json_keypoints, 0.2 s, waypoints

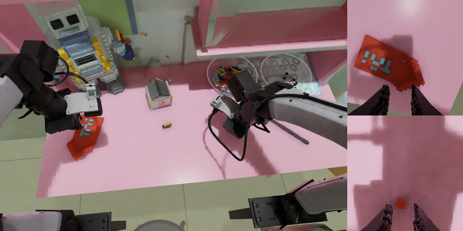R 260 -190 29, 12 10 -99, 72 -70 1, 23. L 261 261 159, 2 -13 -99, -98 -19 1, 24. Camera 2 24 704, 43 -4 -90, -9 -100 0
{"right": {"points": [246.5, -202.3, 147.3, 245.1, -174.9, 28.6, 275.6, -204.7, 29.0]}, "left": {"points": [258.4, 277.0, 277.9, 239.4, 256.8, 159.1, 282.3, 265.2, 158.9]}}

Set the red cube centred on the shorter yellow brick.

{"right": {"points": [245.8, -202.9, 133.7, 239.7, -176.7, 14.8, 271.2, -206.8, 14.5]}, "left": {"points": [258.1, 275.3, 278.1, 238.9, 256.3, 159.0, 282.5, 265.2, 158.9]}}
